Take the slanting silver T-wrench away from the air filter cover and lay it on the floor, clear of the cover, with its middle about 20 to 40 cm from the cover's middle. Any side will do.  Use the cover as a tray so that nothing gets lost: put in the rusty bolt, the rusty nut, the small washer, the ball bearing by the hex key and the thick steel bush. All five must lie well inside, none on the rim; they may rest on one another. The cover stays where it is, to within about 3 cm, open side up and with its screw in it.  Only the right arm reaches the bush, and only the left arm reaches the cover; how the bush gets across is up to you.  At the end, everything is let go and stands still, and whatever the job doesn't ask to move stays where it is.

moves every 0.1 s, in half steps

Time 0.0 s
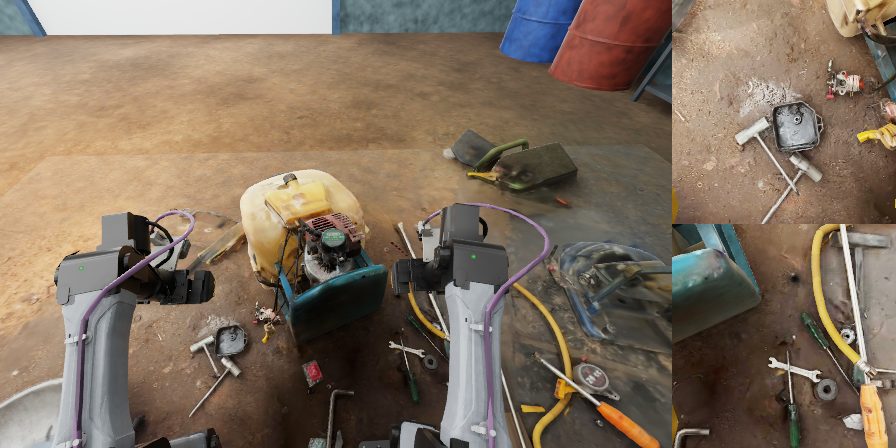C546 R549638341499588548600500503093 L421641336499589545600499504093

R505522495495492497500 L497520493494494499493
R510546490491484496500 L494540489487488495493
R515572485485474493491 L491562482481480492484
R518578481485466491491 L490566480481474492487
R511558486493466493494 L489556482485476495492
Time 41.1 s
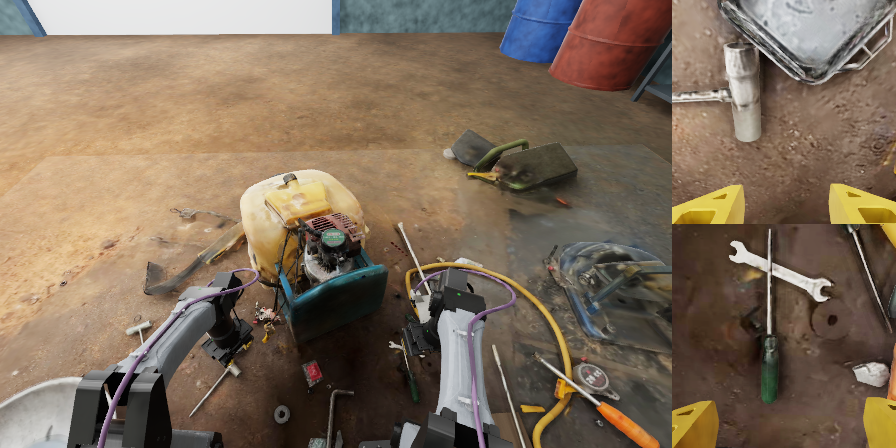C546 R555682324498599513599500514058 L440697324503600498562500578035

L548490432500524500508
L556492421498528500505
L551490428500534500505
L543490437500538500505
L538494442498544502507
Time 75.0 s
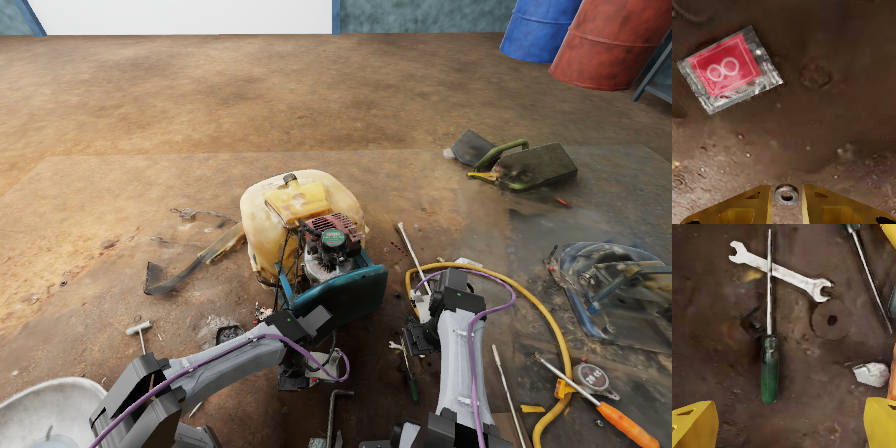C546 R555682324498599513599500514058 L478698310499600500504500400009

L418484494500470500491
L402486493500466500491
L422484493500472500491
L424484493500474500491
L418488490498474500491
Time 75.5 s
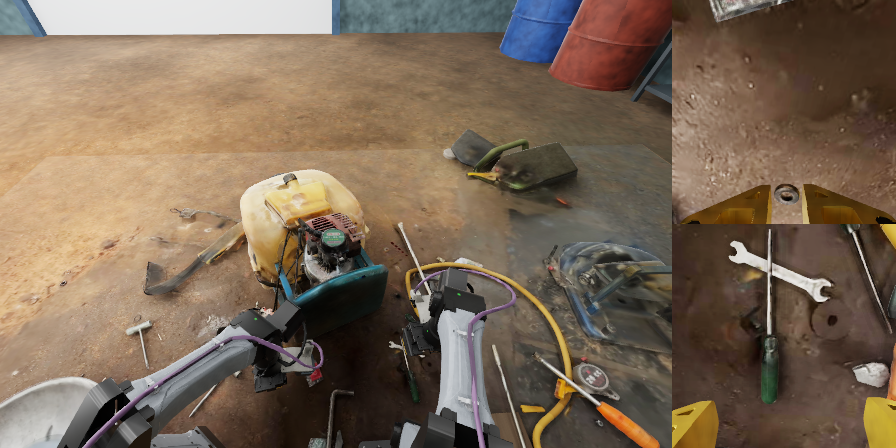C546 R555682324498599513599500514058 L463698310500600500524500403009

L402488489498470500491
L423488487498478500491
L427488488498482500491
L423490489498480500491
L409490488498474500491
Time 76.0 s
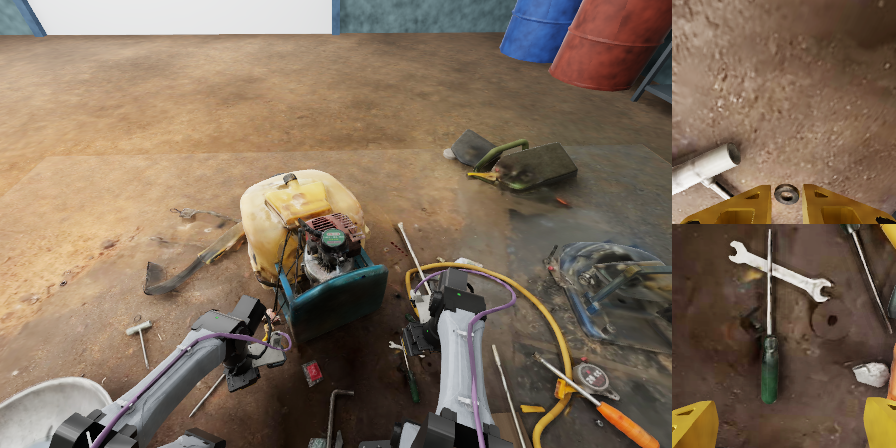C546 R555682324498599513599500514058 L447697311499600500544500410009

L431488486498482500491
L437490498498482500491
L433492509498476500491
L436492514498474500491
L451490531500468500491
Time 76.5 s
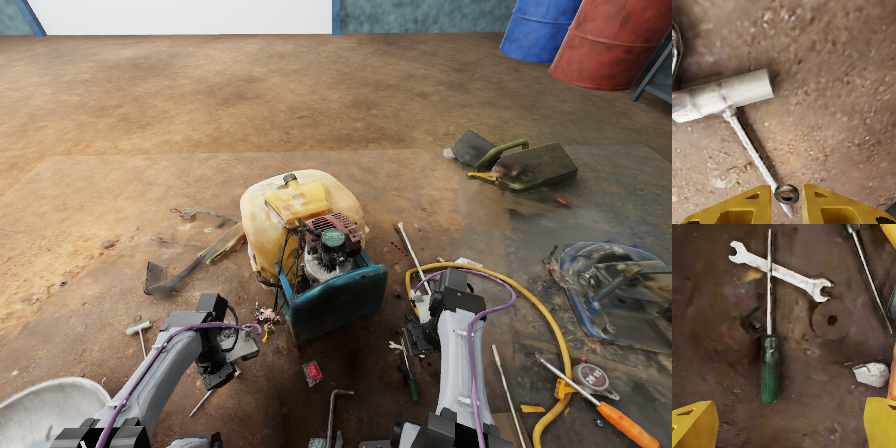C546 R555682324498599513599500514058 L434698311499600498559498420009

L463484552504464499491
L471482574508454500491
L475484587508446500491
L487484597510442502491
L492484604510438502491
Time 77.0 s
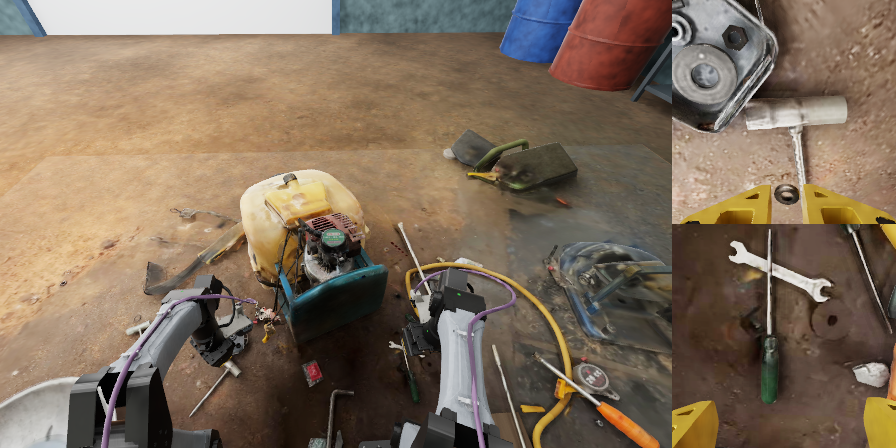C546 R555682324498599513599500514058 L429698324500600495579497438009

L495484576510452500491
L496484573508454500491
L500484571508454500491
L501494576506450499491
L507504567506450499491
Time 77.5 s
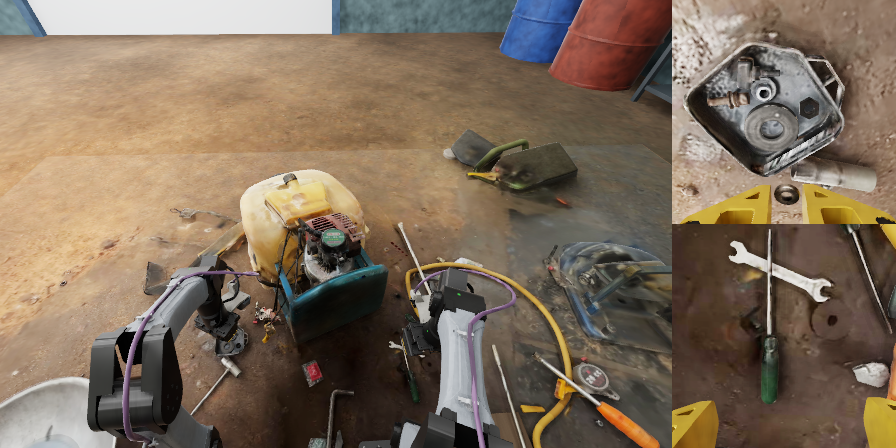C546 R555682324498599513599500514058 L428698336499600497591499459009

L508516544504454499491
L510520534506458499491
L505510525508470500491
L506512522508474500491
L506518513506478499491
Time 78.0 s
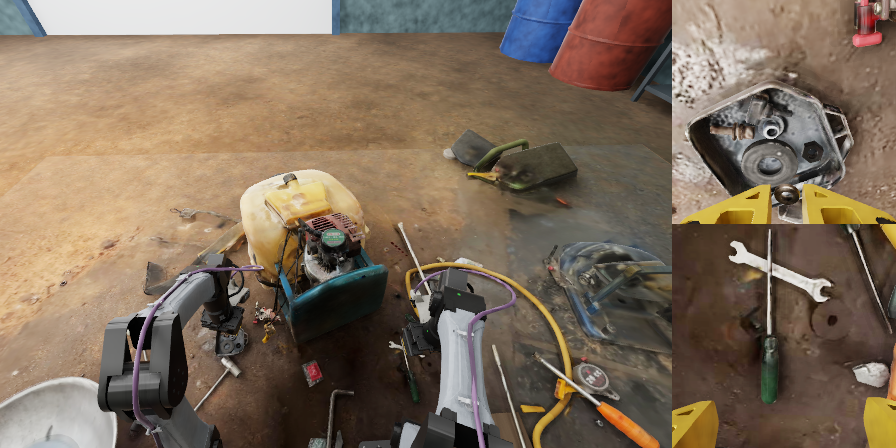C546 R555682324498599513599500514058 L429702341499600498598500479009

L507524507504480499491
L505518505502486498491
L504512509502490498491
L506512511504492499491
L507516507502494498491
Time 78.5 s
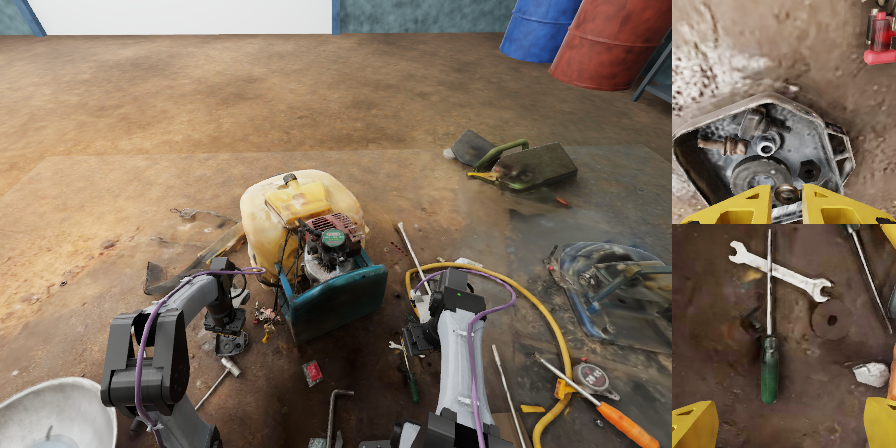C546 R555682324498599513599500514058 L430706341499600498599501486009

L507518505
L507514505
L505508507
L503504505
L501500504
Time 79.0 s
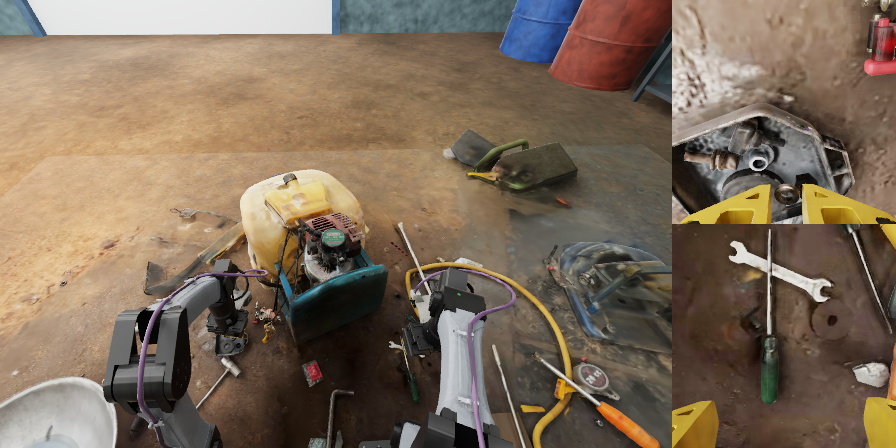C546 R555682324498599513599500514058 L431709342499600499599501487009

hold
hold
hold
hold
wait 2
L504506503
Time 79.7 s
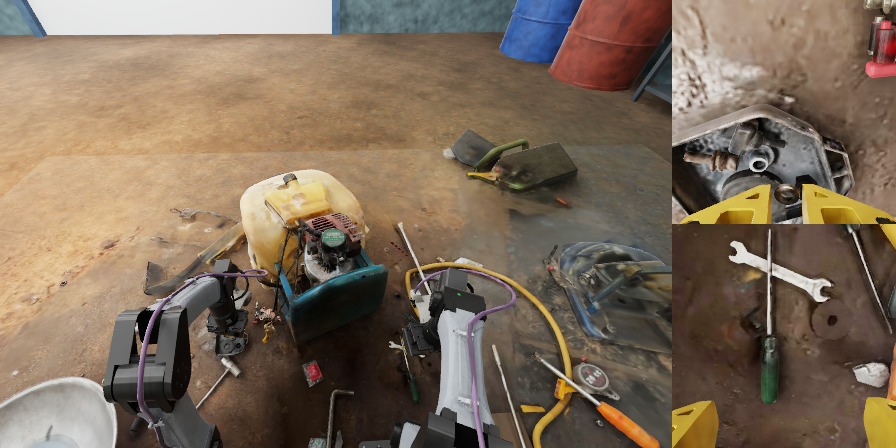C546 R555682324498599513599500514058 L431709342499600499599501488009

L505512503
L506518501
L508522500
L508514500500500500514
L508508502502500498510
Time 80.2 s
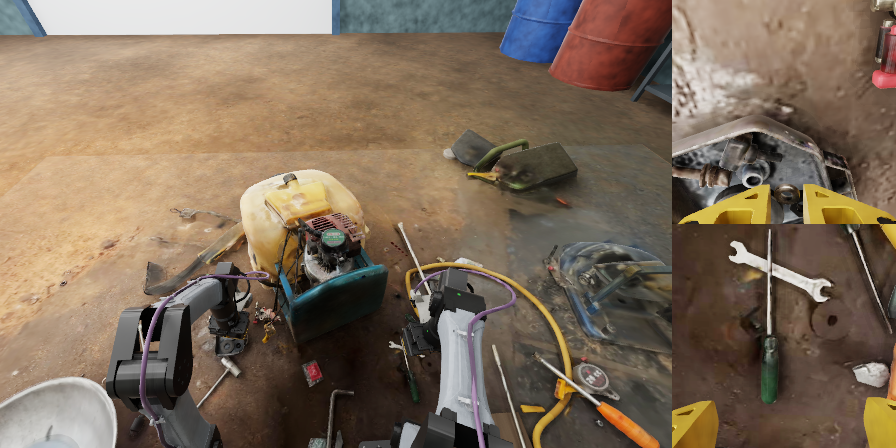C546 R555682324498599513599500514058 L431711342499600499599501489014

L504502503502500498507
L502502500
hold
hold
L503474495
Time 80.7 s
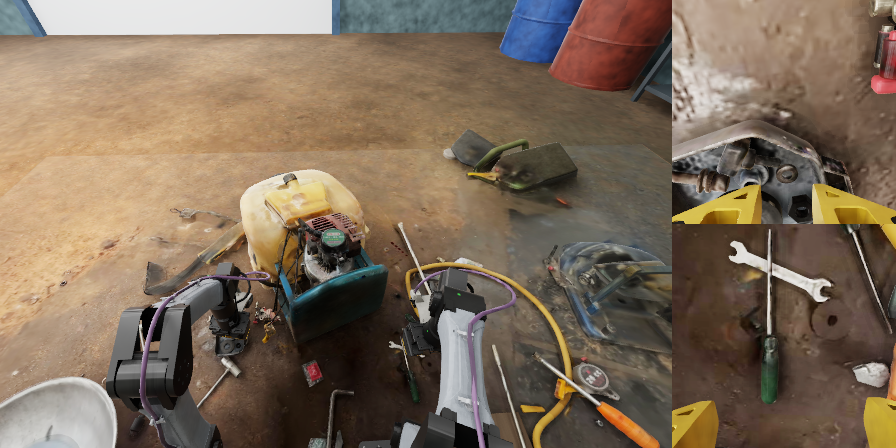C546 R555682324498599513599500514058 L432712342499600500599501489018

L504448491
L505412473
L506378460
L508392440504500499504
L510428416
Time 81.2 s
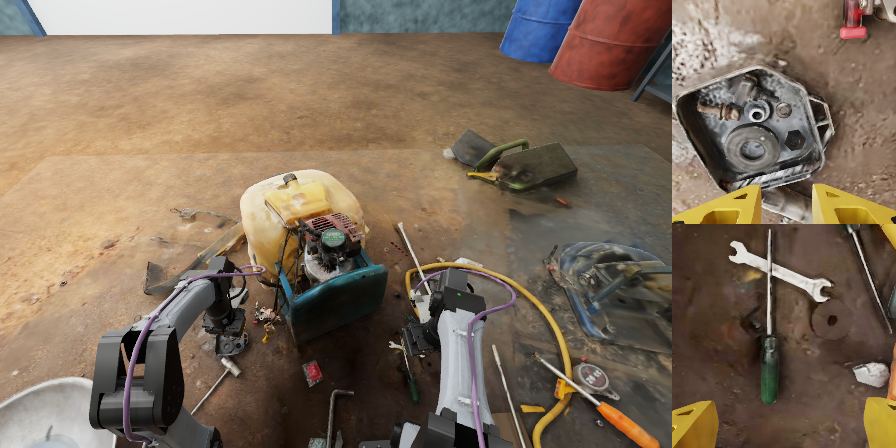C546 R555682324498599513599500514058 L432699338499600503599501489019

L515468395494500499500
L512490407490502498500
L521490416492502498506
L528486420496500499506
L537486407
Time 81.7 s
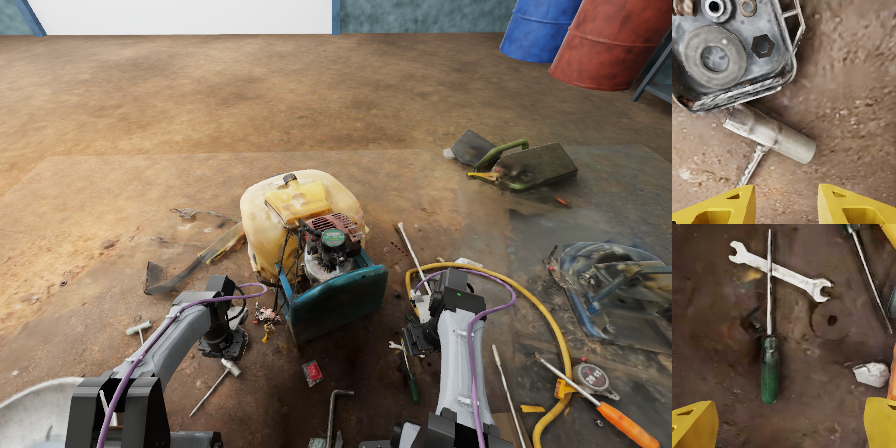C546 R555682324498599513599500514058 L436698322499600500599501488023

L527486424
L532488429498498500505
L544490431498498500505
L557492419
L541490435498494500500
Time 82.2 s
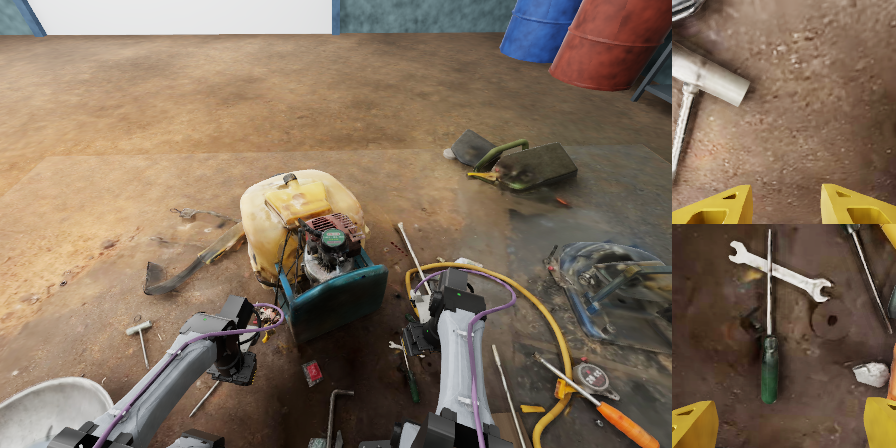C546 R555682324498599513599500514058 L444697310499600501599501484026

L539492436496490499506
L543494435496490501506
L556494423496494501500
L539492438496490501500
L534492440496486501505
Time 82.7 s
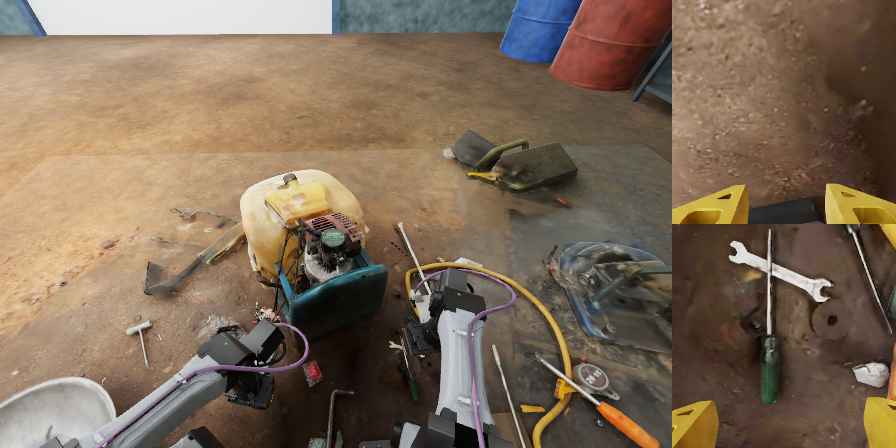C546 R555682324498599513599500514058 L457697299500600501598501482031

L539494438496484501505
L551496428498490502500
L534494443498486502500
L533494445498484502505
L538494444500484502505
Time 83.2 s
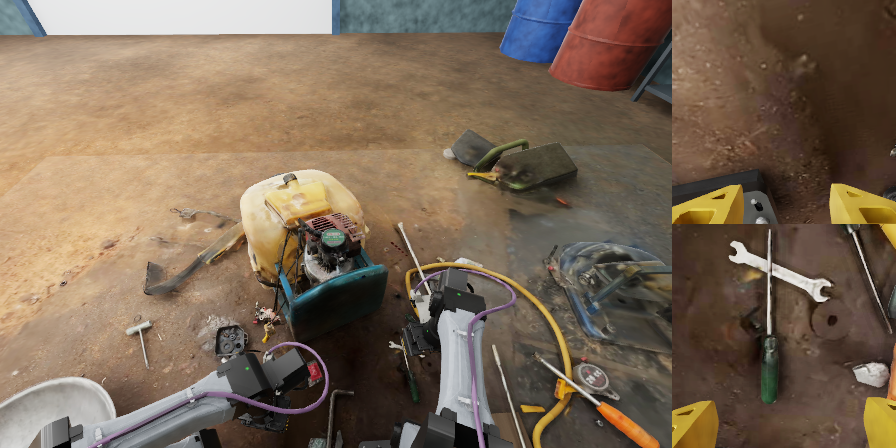C546 R555682324498599513599500514058 L466697289500600501598500482034

L551494437500488502500
L541492455500486500500
L550488461503484496505
L563484459503486495505
L570484453503490495500
